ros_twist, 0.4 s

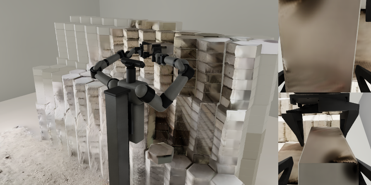R 496 182 1351, 55 83 3, -3 -2 100, 89. L 543 249 1351, 72 -69 5, 3 -3 -100, 90. Base. Camera -1114 -1054 1740, 71 61 -34, 65 -76 0

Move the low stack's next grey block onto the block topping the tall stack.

right_twist: {linear: {x: 0.003, y: 0.002, z: 0.002}, angular: {x: -0.03, y: 0.03, z: 0.02}}
right_gripper: {position: 0.090}
left_twist: {linear: {x: 0.006, y: -0.010, z: -0.003}, angular: {x: 0.04, y: 0.04, z: -0.02}}
left_gripper: {position: 0.090}
cmd_vel: {linear: {x: 0.000, y: 0.000}, angular: {z: 0.002}}
